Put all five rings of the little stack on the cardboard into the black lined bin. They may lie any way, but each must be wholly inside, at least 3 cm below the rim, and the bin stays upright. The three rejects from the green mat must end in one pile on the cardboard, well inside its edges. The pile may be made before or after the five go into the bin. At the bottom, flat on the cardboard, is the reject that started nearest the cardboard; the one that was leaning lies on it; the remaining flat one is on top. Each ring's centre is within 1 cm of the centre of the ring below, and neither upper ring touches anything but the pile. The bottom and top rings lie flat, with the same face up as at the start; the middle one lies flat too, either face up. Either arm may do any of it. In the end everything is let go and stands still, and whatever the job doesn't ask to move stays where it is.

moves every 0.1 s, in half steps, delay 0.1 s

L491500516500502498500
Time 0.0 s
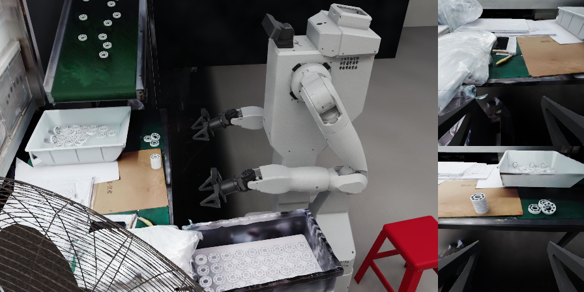C534 R466790709408536489488500599089e624780720 L481790587407536492491500600089e638779607

R500494504 L485500523498504496500
R500494504 L467502556498510494500
R500496502 L452500574496512492500
R498496504 L441500595497516490500
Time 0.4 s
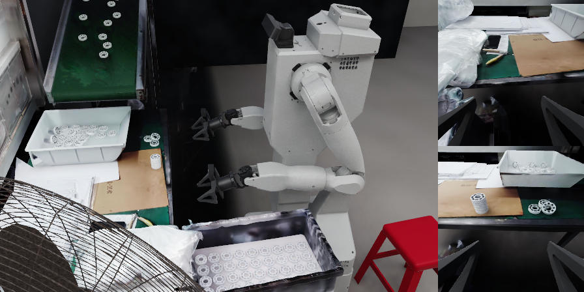C534 R466790709408536489488500599089e624780720 L475791602409541500500500600089e631781608

R498496504 L435496601495516490500
R500496502 L430498604495516490494
L428498604497516490494
L428498602497516490494
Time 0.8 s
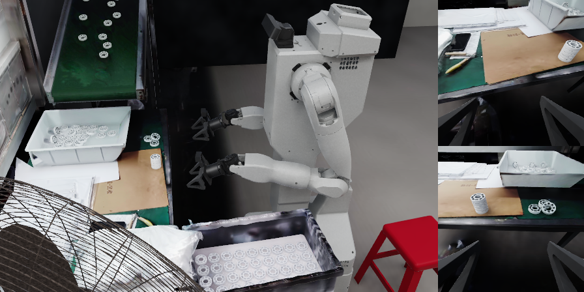C534 R466790709408536489488500599089e624780720 L464791623412547510512501599083e618785610

L428498602497516490500e399516509
L428498606497518490500e395512510
L428496604497518490500
L433496597499516490500
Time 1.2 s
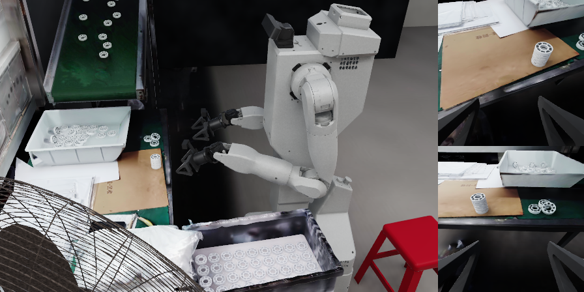C534 R466790709408536489488500599089e624780720 L450792649419555522527501596081e598788614

L437496589498514492500
L448502571498510494495
L455506554498508494495
L464508534496504496500e444496493
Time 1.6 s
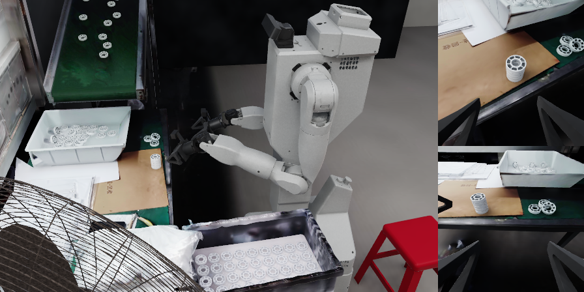C534 R466790709408536489488500599089e624780720 L442792665423557529534499594076e585787618

L469514522496502496500e453496483
L473518513
L476522501
L482518495
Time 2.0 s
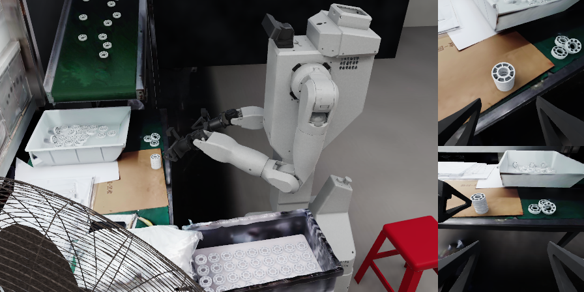C534 R466790709408536489488500599089e624780720 L437796670425559529536501593076e577787618

L488516495e483500479
L492508496e487500479
L492500492
L497502488
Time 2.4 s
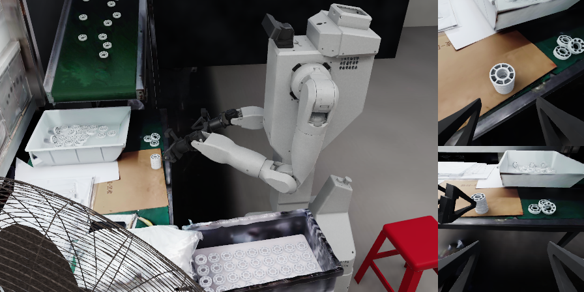C534 R466790709408536489488500599089e624780720 L436796671425559529536500593076e576786616

L499504488
L498504492
hold
hold
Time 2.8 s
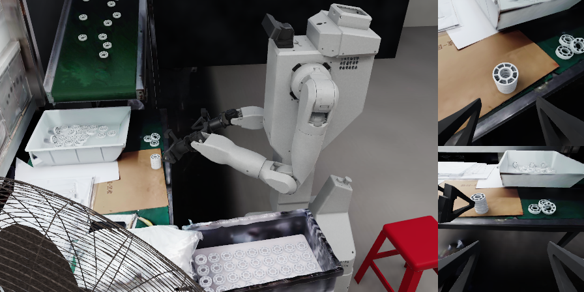C534 R466790709408536489488500599089e624780720 L435797670425559529536500593076e575786616

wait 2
L490512499
L482524501
L468538502
L460544508e461492486
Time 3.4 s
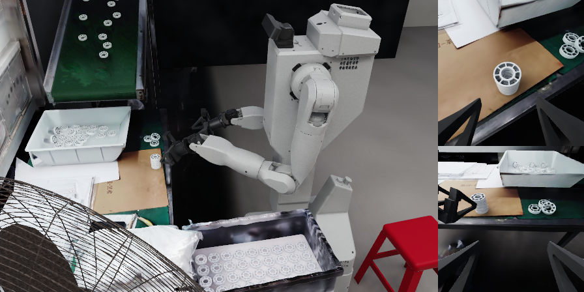C534 R466790709408536489488500599089e624780720 L431803669425560528535500594076e572786615

L459544512e457492484
L461534510
L470530506
L475528511
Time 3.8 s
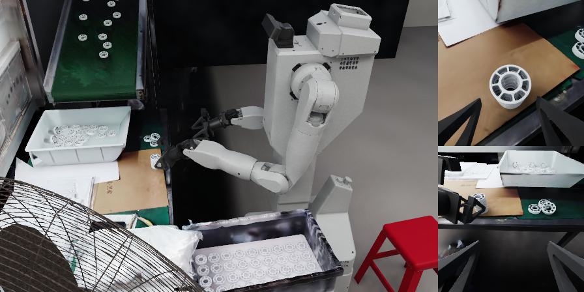C534 R466790709408536489488500599089e624780720 L424811670425560527535501594076e566784614

L479522513
L483514517e474492493
L487506515e477494485
L489502509
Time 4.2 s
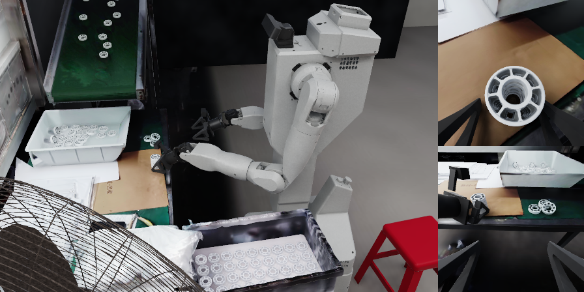C534 R466790709408536489488500599089e624780720 L422813674425560529536499593076e562783614

L492504496498502500461
L496506494498500500461
L500502500500500500476
L502502502500500500491
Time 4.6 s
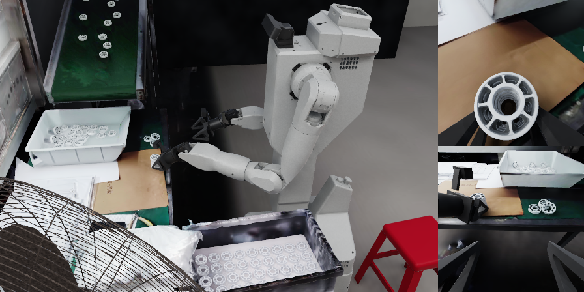C534 R466790709408536489488500599089e624780720 L421814673425560529536500593046e561783612

L502502504500502500491
L502502504500502500491
hold
L508486496
L514468495
L527440481500498500490
L540424472
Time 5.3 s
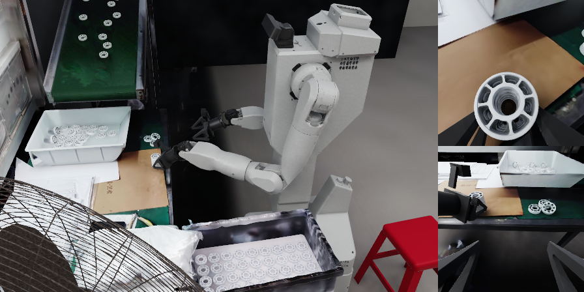C534 R466790709408536489488500599089e624780720 L423809672426561529536500593046e563784610

L557436437502492502490e555516451
L571456408500488502490e573518440
L580482380498484500490
L585492374498482498490
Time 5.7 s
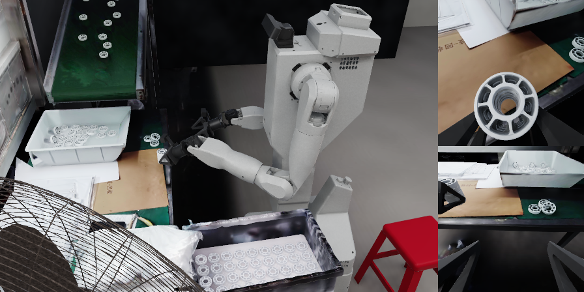C534 R466790709408536489488500599089e624780720 L437798651422559521526500597046e578787601

L590494387500486498490
L588488389500486500490e599500437
L586488386500486500490
L584488382500486500490
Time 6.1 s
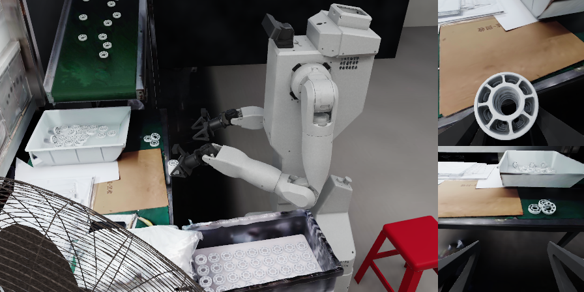C534 R466790709408536489488500599089e624780720 L451796631421560514517499598046e595787592

L584488380500484500490
L588488391500484498490
L590488393500486498490e599470439
L588488391500486500490e598462433
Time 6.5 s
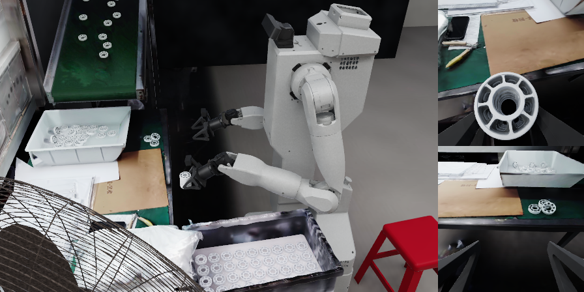C534 R466790709408536489488500599089e624780720 L469793604420560504504498600046e616783581

L584488382498488500490
L582490380498486500490
L582494392500490500490
L582496392500492500490e594432433
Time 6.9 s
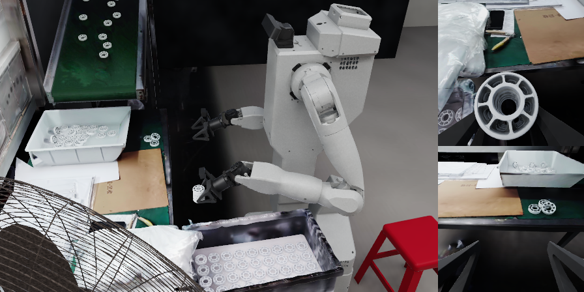C534 R466790709408536489488500599089e624780720 L484791578420560495493499600046e634773569

L582498388500494498490e592422425
L581496378498494498490
L581498374e587418449
L583504378e584418462
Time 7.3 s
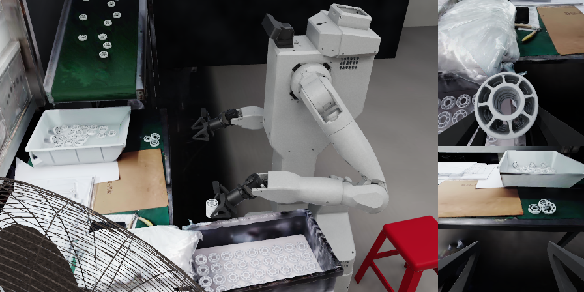C534 R466790709408536489488500599089e624780720 L497789555420559492489500599046e649761560

L583512370500500498490e578422472
L583518362e569434488
L572550380
L557578415
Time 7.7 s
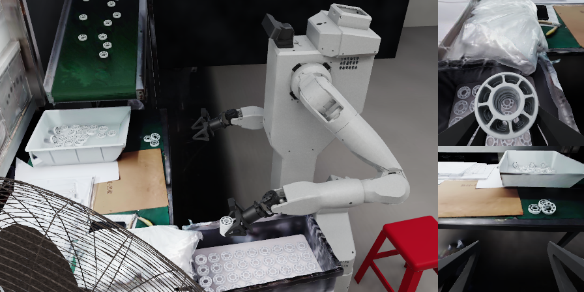C534 R466790709408536489488500599089e624780720 L510791531420559491488500599046e658752558

L532588460e504516530
L515574473e492536542
L500554492
L498546500
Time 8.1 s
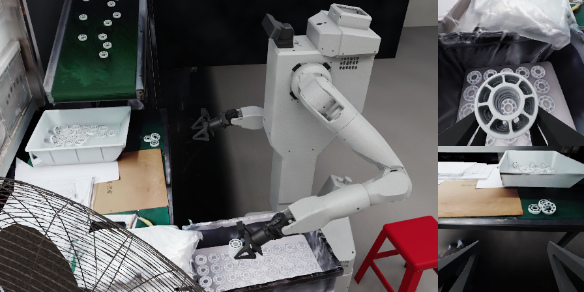C534 R466790709408536489488500599089e624780720 L515810526421561492488498599046e660753561

L496536498
L494526496e486528531
L494516496e488532535
L496514500
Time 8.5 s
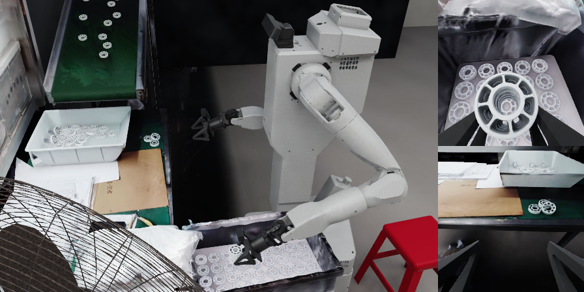C534 R466790709408536489488500599089e624780720 L514815525421560492489499599046e658757565

L498508502
hold
hold
hold
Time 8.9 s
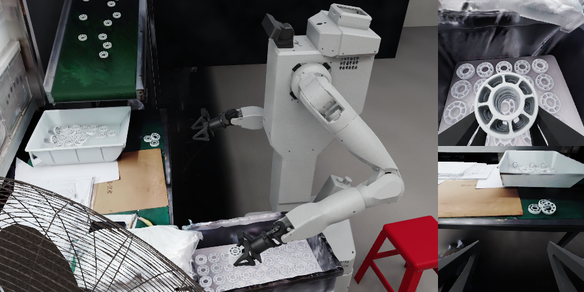C534 R466790709408536489488500599089e624780720 L515816526421561492489499599046e657759567

hold
hold
L498518498
L496536496
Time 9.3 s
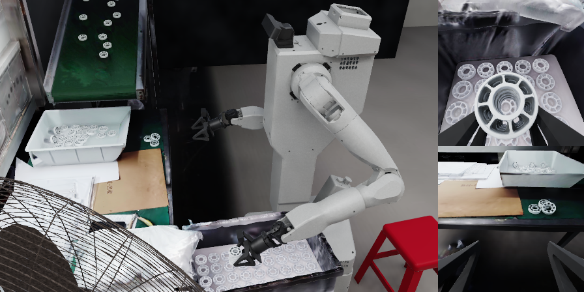C534 R466790709408536489488500599089e624780720 L514816526420560492489500599046e656759567

L497556490
L494566492e473530519
L493556490e473530521
L492546494
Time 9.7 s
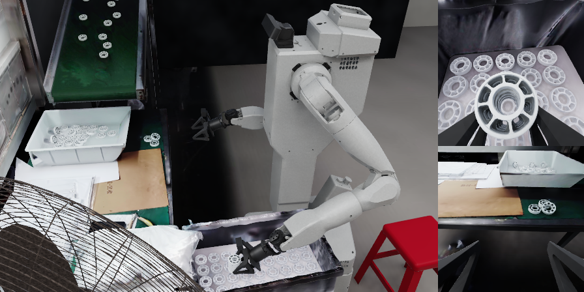C534 R466790709408536489488500599089e624780720 L514829524421561492490500600046e653762568

L496538500
L498534502
L496522500
L496516500
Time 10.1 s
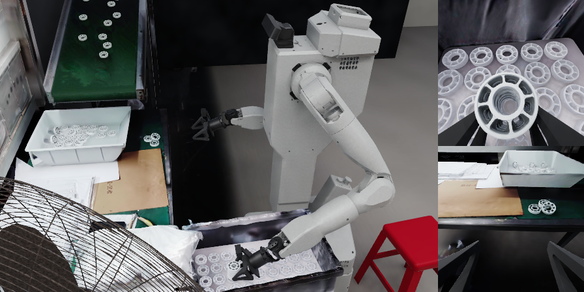C534 R466790709408536489488500599089e624780720 L513835524421560492490500599046e651765569

L498510502
L498504502
hold
hold
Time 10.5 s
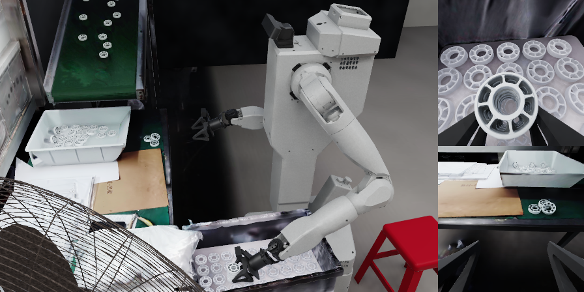C534 R466790709408536489488500599089e623780720 L513836523421560491489500599046e650765570

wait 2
R484504503500502496500 L500500500500498500527
R469508510500504494500 L500500500500500500527
R437510519501508488490 L512484503500500500519
R412516529501510482490 L522468501
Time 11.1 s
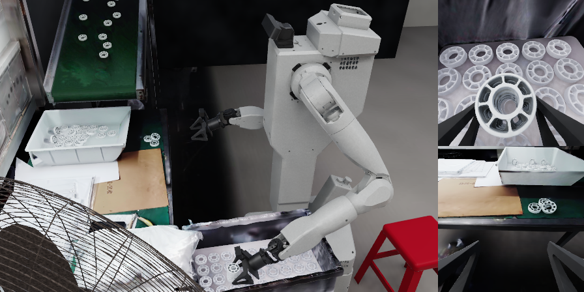C534 R461792710410542491490499599085e617782720 L513835524420560492489500599071e652764570

R386516534499512480486 L538430506
R372516537499514478492e340532488 L554408507
R372520537499516476489e340524488 L550386511504500500509e558466535
R372522535499514476494e340516490 L539384514506500498509e546478542
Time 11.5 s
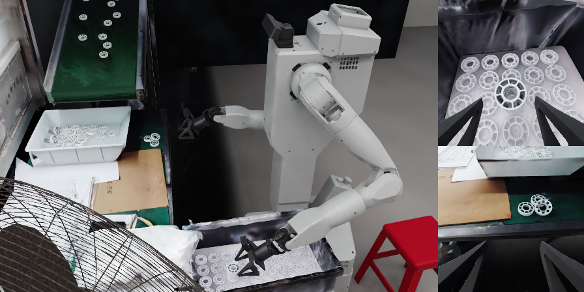C534 R444797716416553498497500600067e596787718 L521817523421560492490501600075e659759572

R386520532499512480493e358508492 L527402511504496500509
R400518529499512482500e376502493 L519416513502500500505
R421514522501508488500e406498499 L517438511502500498505
R443510515500504494500 L516450505e502512538
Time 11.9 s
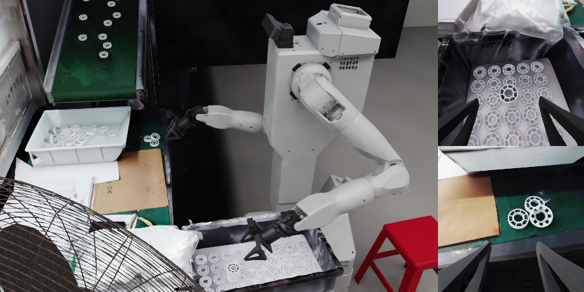C534 R426801721423563503504500600060e577788716 L524798525420560491490502599084e664757578

R466512508 L510462507e492524546
R480520505 L508470504
R486518503 L504478508
R488512501 L502480504e491514522
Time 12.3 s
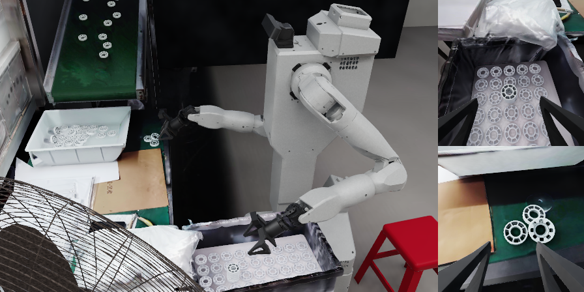C534 R422804722424564504505500600060e570788716 L526792525420560491489500599085e664759583

R492504502 L504490500e491516522
R496500502e495498514
R498496502e497500514
R498498506
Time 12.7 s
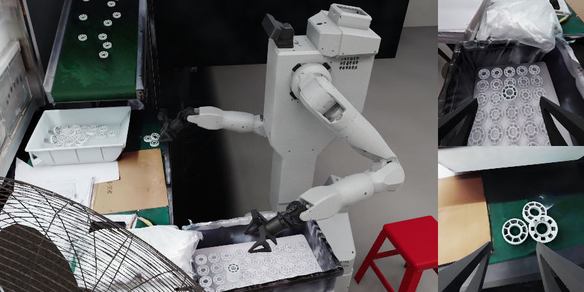C534 R421805722424565504505500600060e570788717 L527791525421560491488500599085e663760585

hold
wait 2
R488510501
R476522503
R468530502
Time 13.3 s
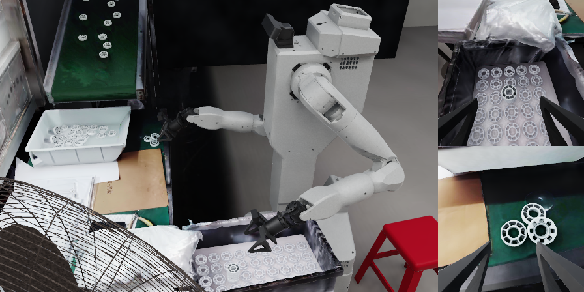C534 R418808723424564504506500600060e567787718 L527791525421560491488500599085e663760585

R468532502
R472528501
R476524501
R482516499
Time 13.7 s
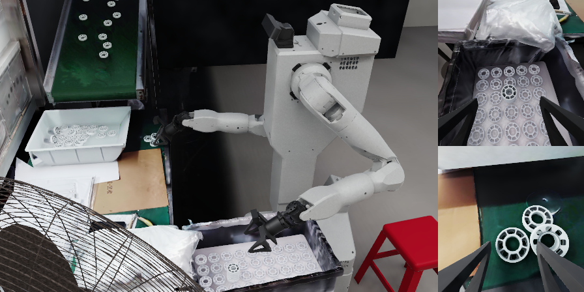C534 R412812723422563504506500600060e563787719 L527791525421560491488500599085e663760585

R488516499e487496515
R496514500500500498475e493498518
R500508502500500498475
R502506502500500498488
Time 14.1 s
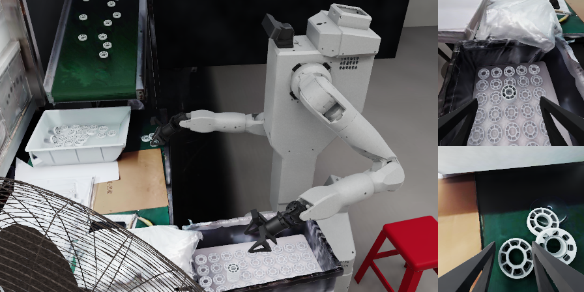C534 R410813722423563504505500600034e561786720 L527791525421560491488500599085e663760585

R502504500
hold
R502504502
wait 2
R504484500
R506466498
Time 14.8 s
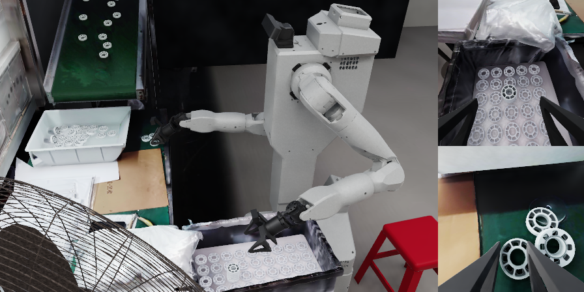C534 R411812722423564504505500600035e562786718 L527791525421560491488500599085e663760585

R531452488500516498513
R549440481500532502513
R554454463496534502516
R551474445494530500510
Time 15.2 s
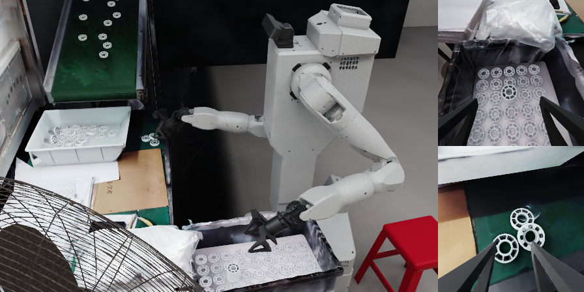C534 R418802722425563519523499597053e565787708 L527791525421560491488500599085e663760585

R534484466496526500510
R521492483496522500506e509498476
R502504498498516500500e499502516
R491512516502510502500
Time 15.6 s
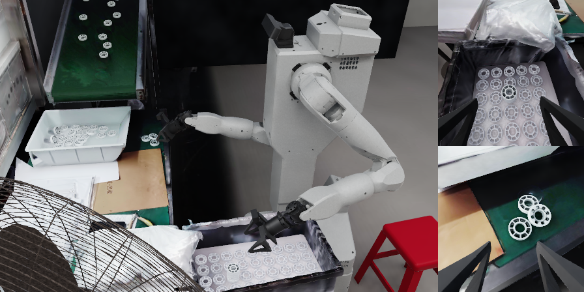C534 R422802717429565527536501593061e567787698 L527791525421560491488500599085e663760585

R489512519502508502500
R490512505500506500500
R492502502e491502524
R494496496e495502526
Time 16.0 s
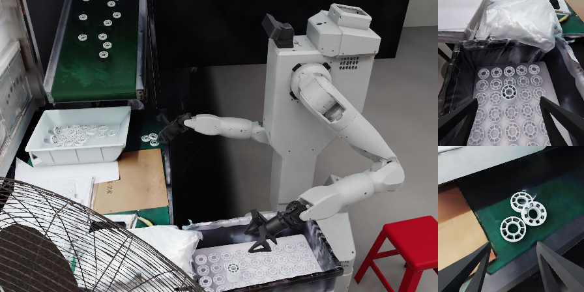C534 R422806720431565531541500591061e567787701 L527791525421560491488500599085e663760585

R496494500
R499494512
R498496504
hold
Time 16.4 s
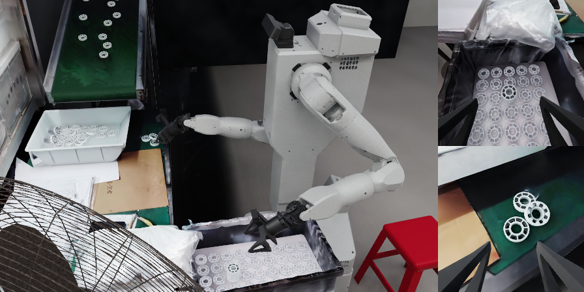C534 R421805719430565530540501592061e565787702 L527791525421560491488500599085e663760585

hold
R492504504500506500500
R486512505500512500500
R476518507500518500500
R472524501498520500500e463490480
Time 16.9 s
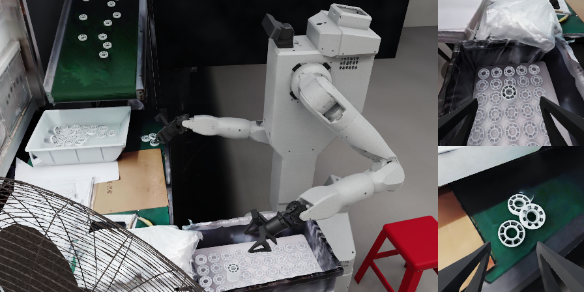C534 R418808723434564538549499587061e562786701 L527791525421560491488500599085e663760585

R472526499498516500500e465490488
R472524503498512502500
R478520507500510500500
R483518509500508500500
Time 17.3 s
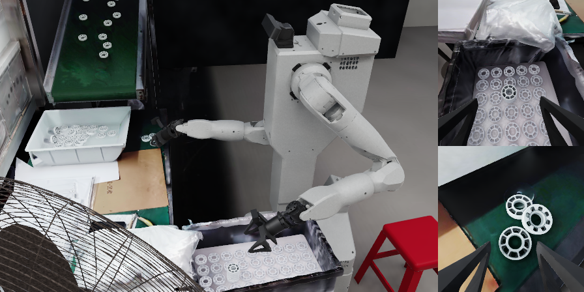C534 R414813724437564544557499582061e557785698 L527791525421560491488500599085e663760585

R486512499
R490510499
R494506500498502500474
R496502500498502500474
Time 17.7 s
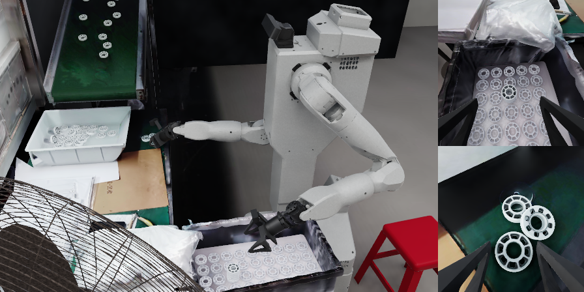C534 R412815724438564544558499582049e555784698 L527791525421560491488500599085e663760585

R498500498500500500486
R498500494500500500490
R500502498500500500490
R500500496498500500490
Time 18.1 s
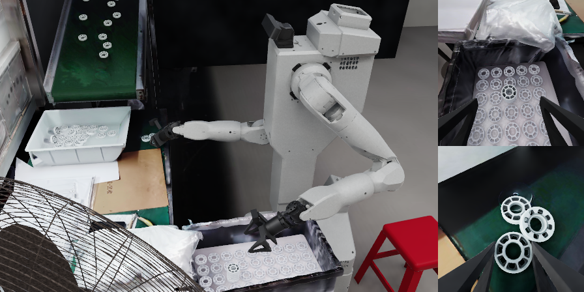C534 R412815725438564545558500581046e554784698 L527791525421560491488500599085e663760585

R500500498
hold
R503484486
R505468474
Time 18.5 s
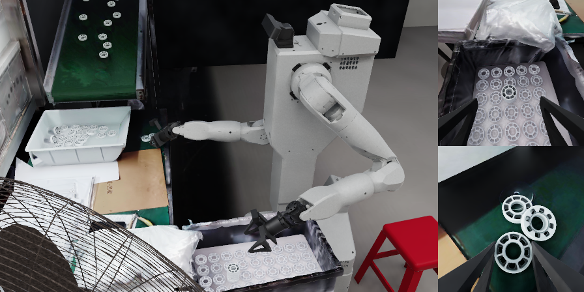C534 R413814724438565545559500581046e555784696 L527791525421560491488500599085e663760585

R505456442500494500490
R503446414500486500490
R496466380498470500490
R487486363498458500490
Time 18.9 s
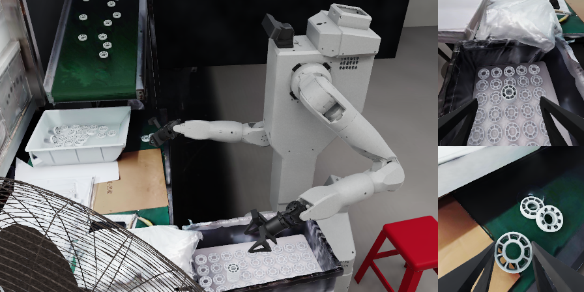C534 R411803703431564534546501589046e555783694 L527791525421560491488500599085e663760585

R483500361500452500490
R485506373502452500490
R483506377504452500490e473502559
R480506379504452500490e457496562
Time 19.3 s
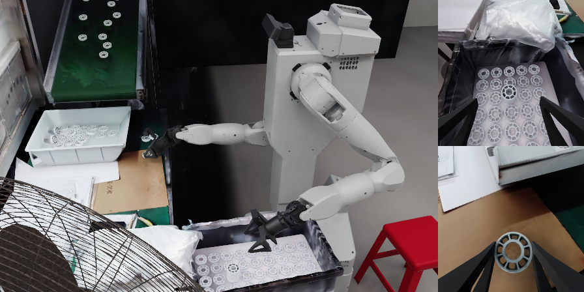C534 R410806672424564507510501599046e553783698 L527791525421560491488500599085e663760585

R474496384502454500490
R474494390502458500490
R477496407502466500490
R482498417502470500490e447482525
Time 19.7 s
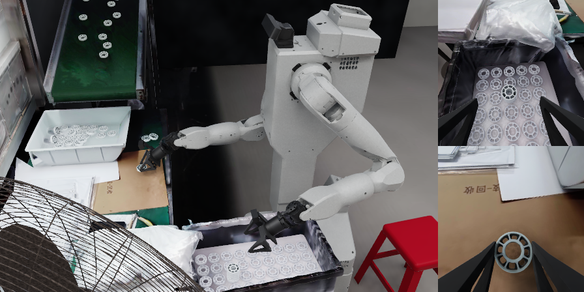C534 R406805649425564486483502598046e545781703 L527791525421560491488500599085e663760585

R483500445502480500490e455482522
R480502469502486502490
R479502479502494502490
R483504479
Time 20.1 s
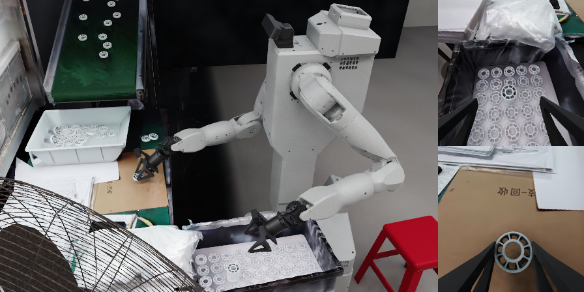C534 R403806640427564479472500596046e538779705 L527791525421560491488500599085e663760585

R489506479
R493504480e482492501
R497502488e486494507
R496498498
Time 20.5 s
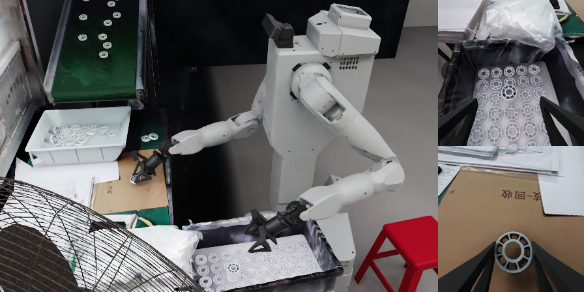C534 R403807633427565477470501595046e535777704 L527791525421560491488500599085e663760585

R493500516
R495502514
R500502504
hold
